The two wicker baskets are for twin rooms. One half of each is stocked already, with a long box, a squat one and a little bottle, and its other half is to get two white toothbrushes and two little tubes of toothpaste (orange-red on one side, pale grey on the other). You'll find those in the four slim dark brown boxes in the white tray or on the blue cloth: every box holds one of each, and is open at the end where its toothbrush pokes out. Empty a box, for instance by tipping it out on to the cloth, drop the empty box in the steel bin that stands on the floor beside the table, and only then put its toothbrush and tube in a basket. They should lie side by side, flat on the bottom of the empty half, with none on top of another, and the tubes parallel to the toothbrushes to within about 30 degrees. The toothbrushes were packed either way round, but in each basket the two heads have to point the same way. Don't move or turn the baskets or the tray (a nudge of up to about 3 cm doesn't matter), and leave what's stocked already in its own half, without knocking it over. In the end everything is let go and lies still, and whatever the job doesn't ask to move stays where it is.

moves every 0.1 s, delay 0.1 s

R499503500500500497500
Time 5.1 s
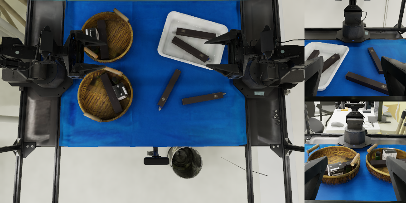C582 R544662312400499500500499600071 L462663311600498501501500400070

R498506499500500494500
R496513498500499488500
R494516498499499484500
R492517497499499481476
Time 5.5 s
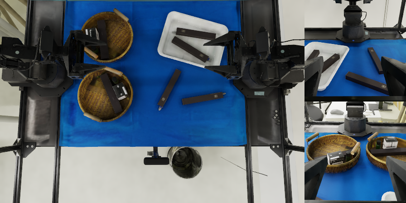C582 R544667312400510499499499600070 L462663311600498501501500400070

R491518497500499479476
R491519497500499479486
R492519497499499479500
R491518497500497480500
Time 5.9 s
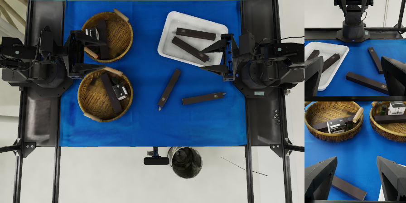C582 R542677311407537499498499600047 L462663311600498501501500400070

R490517497500495481500
R489515497499490484500
R488514497499487486500
R486512497498486488500
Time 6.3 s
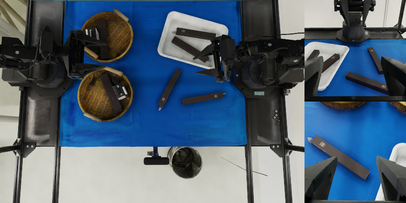C582 R539687309421561489483496599047 L462663311600498501501500400070

R486512495498485489500
R486511496499484489500
R486512497501484489500
R486512497502483490500
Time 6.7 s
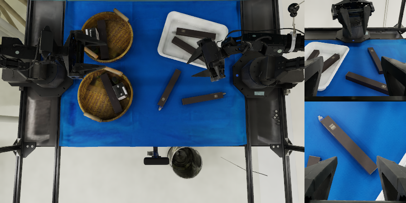C582 R536693307434572477465498594047 L462663311600498501501500400070

R486512496503483490500
R486512497504483490500
R487513497506482490500
R486513498507482491500
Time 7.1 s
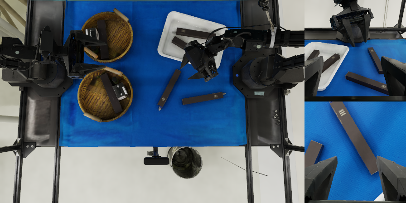C582 R532700306452582468445500583047 L462663311600498501501500400070

R487513496507481491500
R486512495508481492500
R487512495509481493500
R490505497506488496500
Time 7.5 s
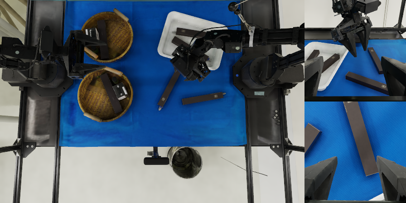C582 R528708305471590468427501569047 L462663311600498501501500400070

R491503497505489497500
R490502498505490498500
R491502498505490498500
R492499497504492499500
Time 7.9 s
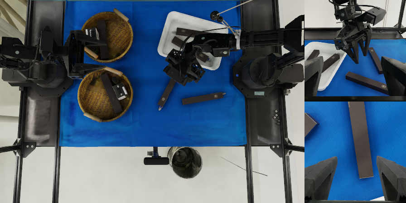C582 R526712304481594471419501558047 L462664311600498501501500400070

R493498498504493500500
R492498498504493500500
R492498498504493500500
R493498498503493500500
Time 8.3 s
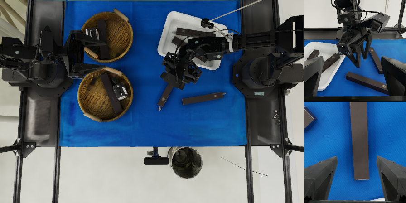C582 R525715304487596475413501550047 L462664311600498501501500400070

R494496498502495501500
R494494498502496502500
R494492498
R495491498
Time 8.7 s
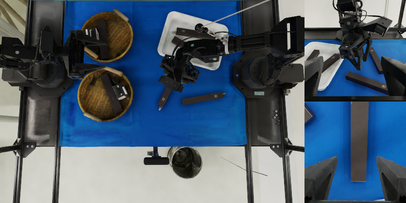C582 R524717303489597477411501546047 L462664311600498501501500400070

R496490499
R496490499
R497491500
R497492500
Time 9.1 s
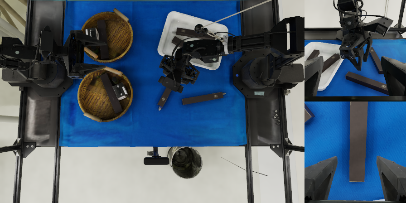C582 R524716303489597477411501545047 L462664311600498501501500400070

R498494500
R499496500
R500497499
R500498500
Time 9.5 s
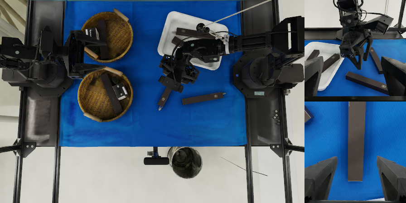C582 R523715303488597477411499545047 L462664311600498501501500400070

hold
hold
hold
R500507499
R500515499
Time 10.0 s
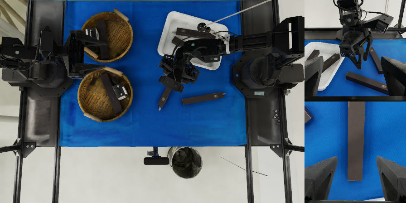C582 R523715303487597477411499545047 L462664311600498501501500400070

R500529497500501499500
R502543495500501497500
R504540495500501496500
R504540494499500497500
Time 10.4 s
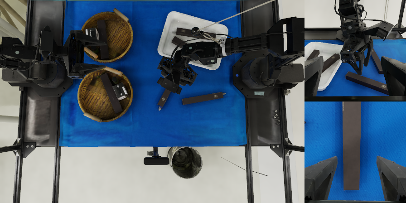C582 R521721302485596477411497546047 L462664311600498501501500400070

R503542493499500497500
R504538494500500497500
R505530494500500497500
R506520497500500497500
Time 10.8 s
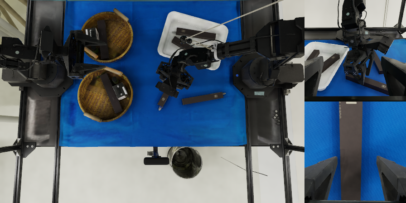C582 R520732300485596477411497546047 L462664311600498501501500400070

R507515498500500496500
R508512500500500496460
R508510499500500496460
R507509499500500497468
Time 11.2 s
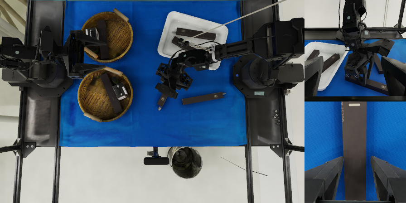C582 R520733300485596477411497546030 L462664311600498501501500400070

R507510499500500497474
R506509499500500497475
R507509499500500497475
R507509499500499497490
R507508499
R507503499500500497490
R507497499500500497490
R507478499
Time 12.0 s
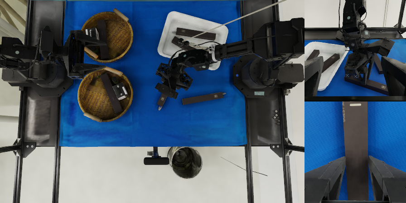C582 R520733300485596477411498546026 L462664311600498501501500400070

R505460500
R499451500
R496453500
R496470501
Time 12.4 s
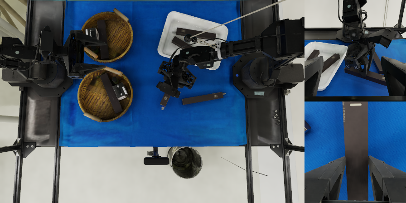C582 R523723300490597477411502546026 L462664311600498501501500400070

R496481501
R496489501
R496491501
R495491500
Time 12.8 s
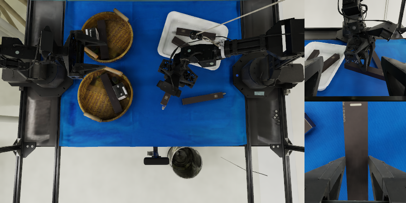C582 R523720300490597477411502545026 L462664311600498501501500400070

R496492500
R496493500
R498496501
R499498501
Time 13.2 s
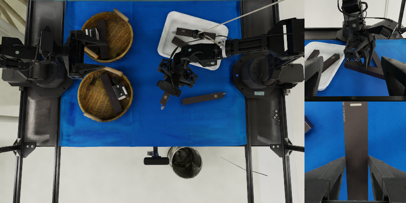C582 R522718300488597477411500546026 L462664311600498501501500400070

hold
hold
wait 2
R501499505503501498490
R502497509505501497490
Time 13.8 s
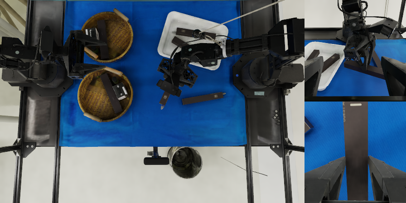C582 R522717300488597477411500546026 L462664311600498501501500400070

R504497515510500494490
R504496520515501492490
R502506514518500489490
R499518506520499487490
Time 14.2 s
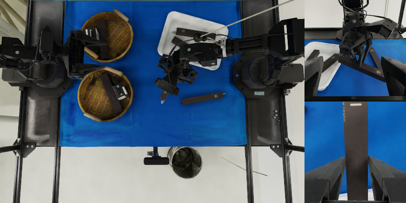C582 R522715306493599491413499549026 L462664311600498501501500400070

R495518493520498486490
R493512486520498486490
R491499482521498487490 L499502500500500503500
R491492482521498486490 L499504498500501506500
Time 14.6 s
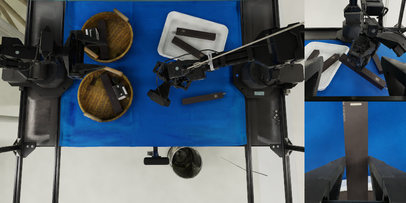C582 R520717303509598518413499549026 L462664311600499501501500400070

R490487481521498486490 L497508496500501512500
R490487482521499486490 L497508495500502516500
R490487482521499486490 L496509493501503518500
R490487482521499487490 L495510492501503520500
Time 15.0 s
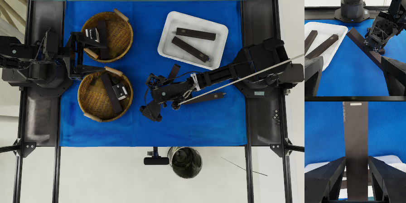C582 R516712296521590538412500548026 L460670310599516500500500400070

R492489484519499488490 L495509492501503521500
R493491487516500490490 L495510492501503521500
R498495497509500494490 L496509492501501520460
R502498505503499498490 L496509492501498519460
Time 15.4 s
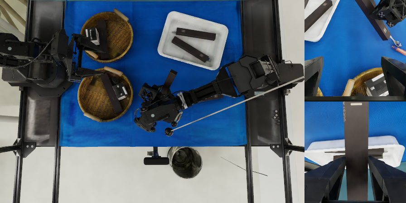C582 R513707291530578555412500548026 L458676308591542498497500400063

R510498519495499502490 L496505493501492515470
R518495530489499506490 L496503494502488512489
R514492527491500505490 L499497497504492506500
R515493529491501505490 L500495498504491504500
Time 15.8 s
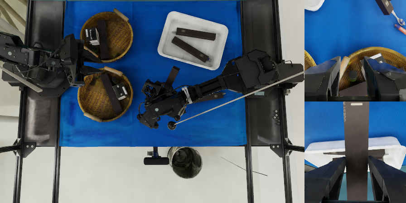C582 R516707295527582550412500548026 L456680305580559505508498400027

R520497530491499505490 L500497500502486505500
R518495529491499505490 L499497497501488504500
R520498533493500504490 L499497497501489504500
R522502535495500503490 L499497499500486505500
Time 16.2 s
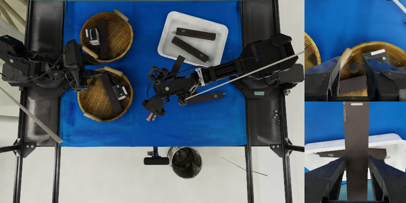C582 R521705305521589540412500548026 L455682304574565517523500403026

R521503532496499502490 L499498498500487505500
R522504534496499502490 L498498496499487505500
R523505535496499501490 L498497497498486504500
R522505533496500501490 L498498497498487504500
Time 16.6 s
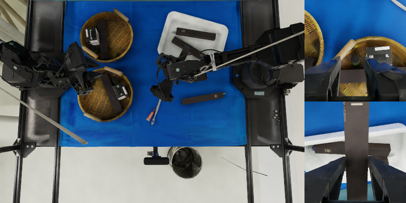C582 R527706316518592535412499548026 L454683304564571528539501408026

R524506533496501501490 L498499497498485505500
R527507532496502501490 L497500495496482506500
R525506509497507500490 L496501494495480507500
R522504485498513500490 L496502494494480507500
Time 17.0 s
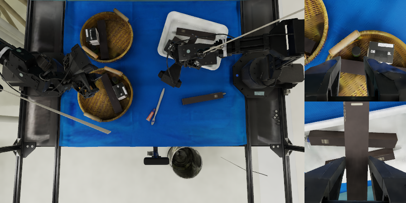C582 R534706327516594529414499551026 L453685302552577537557502418026

R517503464499513498490 L497501495495482506500
R514502457500512497490 L497500496495485504500
R512501456501512497490 L498499497495486503500
R509502470501508497490 L499497499497490502500
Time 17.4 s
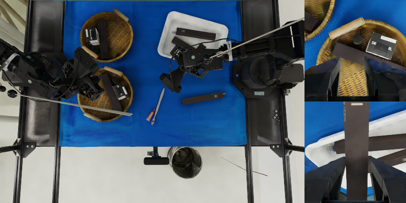C582 R539706315521595525426499567026 L451688299536584541573502432026

R506501470500508497490 L499497500497489502500
R506501466500511498490 L498498500496488502500
R506501460501512498490 L498499499495486502500
R505503469501507497490 L499497500496489502500
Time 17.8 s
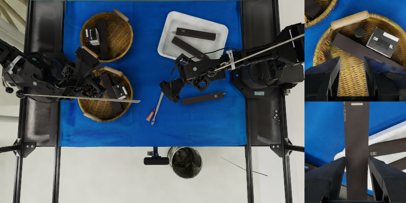C582 R541705305523595522435498576026 L451689299529587541580502440026

R505504469500508496490 L499497500496489501500
R505504466500511497490 L498498499496488501500
R506503460501512497490 L498499498495486502500
R505504469501507497490 L499498500496490501500
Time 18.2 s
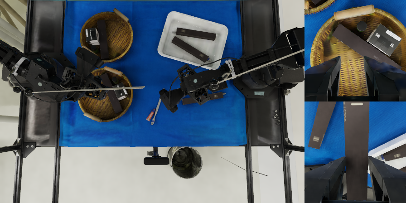C582 R544704291527595518448499585026 L449691297519590540588502453026

R505504469501508497490 L499498500496489501500
R505504466501511497490 L499498499495488501500
R506503460501512497490 L498499499494486501500
R505503469500508497490 L499498499495490501500
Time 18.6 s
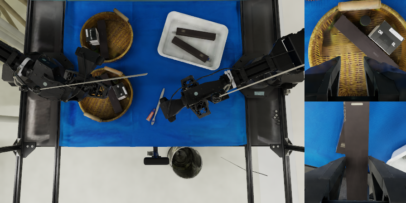C582 R545703281530594514458499591026 L449692296513592537593502462026

R505503469500508497490 L499498500496489501500
R505503466501510497490 L498498499495488500500
R506504460501512497490 L498499498494486500500
R506504468501507497490 L498498499495490500500
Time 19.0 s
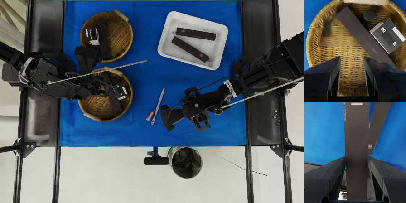C582 R547702270532594510472500596026 L448693295507594533597502475026

R505503469501508498490 L499498500496490500500
R505503465501511498490 L499498498495488500500
R506503459500512497490 L498499498494486500500
R506504469500508497490 L498498499495489500500
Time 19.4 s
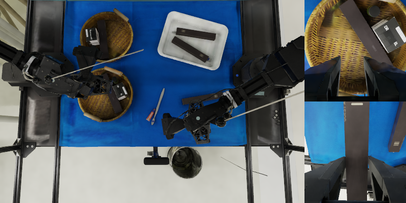C582 R549701258534594505486500599026 L447695294501596528599502487026

R505504469501508498490 L499498499495489499500
R505504465501511498490 L499499498494488499500
R506503458501511498490 L499499498494487499500
R506504468500507498490 L498499500496490499500
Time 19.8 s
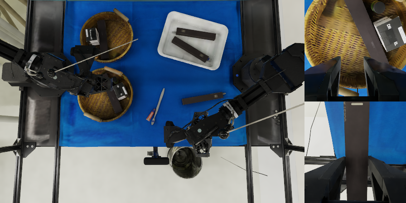C582 R551700246536593500500500600026 L447696293498598521600502500026

R505504469500508498490 L497499500496489499500
R505503465500511498490 L496501499495488499500
R505503459501512498490 L495502499494486499500
R506504468501508499490 L495501500495490500500
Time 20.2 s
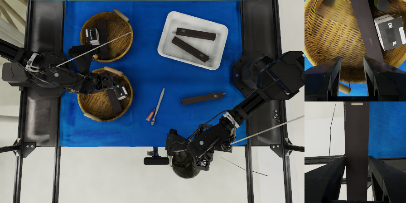C582 R553700234537593495514500599026 L447697292497599515599501513026

R505504468500508499490 L495500500495490499500
R505504464500511499490 L495500500494489498500
R505503459500512499490 L495500500494487498500
R506503468500508499490 L495499500495490498500
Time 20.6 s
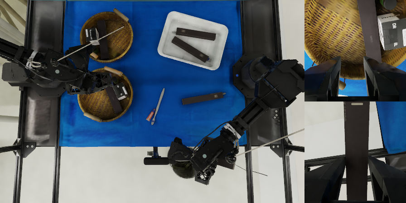C582 R555699223536593490528500596026 L446698290496600508597502525026

R505503471500507499490 L495499500497492498500
R503504474501507499490 L496499500497493498500
R503504475501507499490 L496499501497493499500
R504504478500505499490 L497498501497494499500
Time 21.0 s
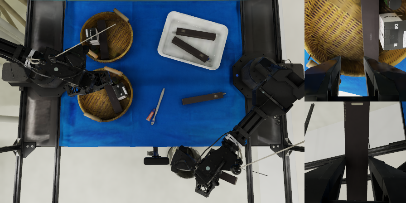C582 R557698213535592486538500592026 L445699290497600504594501534026

R504504482500504499490 L496497502498495499500
R503504485500504499490 L496497501498496499500
R502505490 L497497502499497499500
R501504491 L497497502499497499500
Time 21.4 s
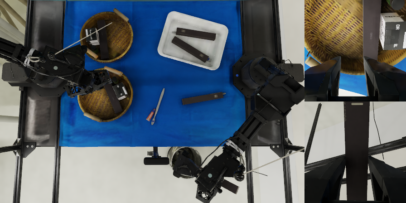C582 R558698207535592483544500590026 L445700289498600501592501538026

R502505491501501500490 L497497503
R502505491501502500490 L497497503
R503504491501502500490 L498498502
R502504491500502500490 L498499501
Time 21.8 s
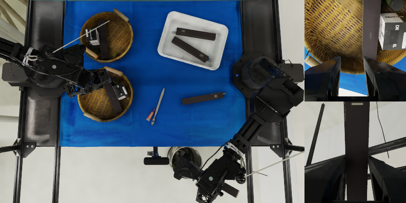C582 R558698205534592482546500589026 L445699290499600501592501540026

R501505493
R501505496
R501505498
R501505498
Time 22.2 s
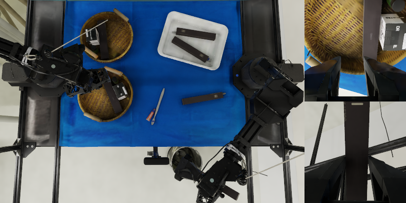C582 R558698203534592481548500588026 L444699290499600501592501540026

R502505498
R502505498
R501504499
R501503499
hold
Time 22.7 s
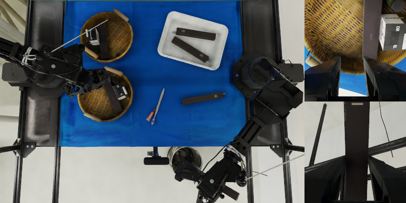C582 R559699203534592482548500588026 L444699290499600501592501540026

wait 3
R500501501499500497490 L508502498500502500500
R499503501498500495490 L516504496500504500500
R498504502496500491490 L529507494500508500500
R497505502494500488490 L539507492500511499500
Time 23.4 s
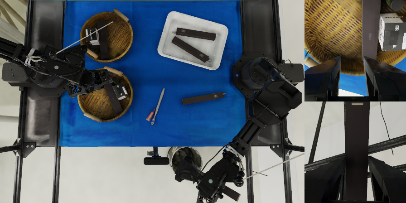C582 R560699202538591480547500588026 L447700289498600501593502538026

R495505504493501488490 L542507492499511499500
R496505504493501487490 L544506491499512499500
R497506504493501487490 L544507491500512499500
R499508504493500486490 L545506490500512499500
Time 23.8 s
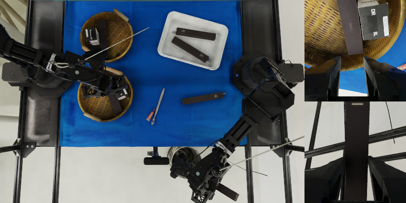C582 R558701202551581472547501588026 L461704287497600501597502523026

R499506504495500489490 L534504493500509499500
R499505504495501489490 L534504494500509499500
R500506503494501488490 L539504494499511498500
R499507504493501486490 L544505493499512498500
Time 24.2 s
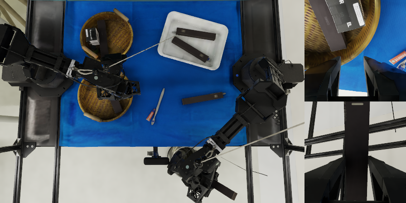C582 R559702201560574468546501589026 L471707284497600501599503513026

R495507506496501489490 L533503494500508498500
R495505506495501490490 L533503494500509498500
R495504505494501489490 L538502492500511498500
R496503505493501487490 L543504491500512498500
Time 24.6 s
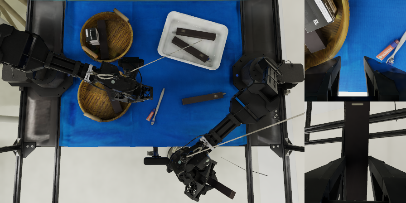C582 R559704202568563464546501589026 L483710282497600501600503501026

R496504505496502490490 L533502494499509498500
R497502505496501492490 L532505495499510498500
R499501504496501492490 L535511494499512498500
R500502504497500492490 L536513494499512498500
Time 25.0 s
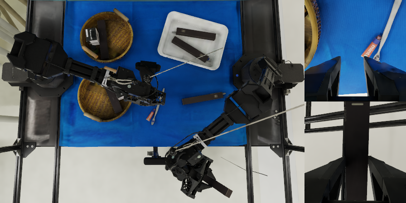C582 R558706202574554460547501588026 L494714280497600501599503488026

R499501504498501495490 L528515495500510498500
R499500503499500497490 L520515497500508498500
R499499502 L516513498499507497500
R499498502 L513510498499506497500
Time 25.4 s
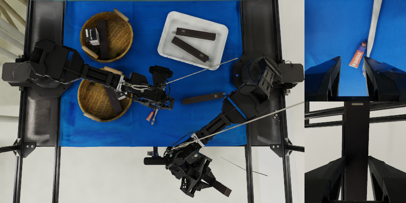C582 R558706202576550460547500588026 L501722279496600502597505477026

R498497502 L513506498499505497500
R498497502 L511503499499504497500
R499498501 L510498499499503497500
R499499501499500499514 L509498500499502497500
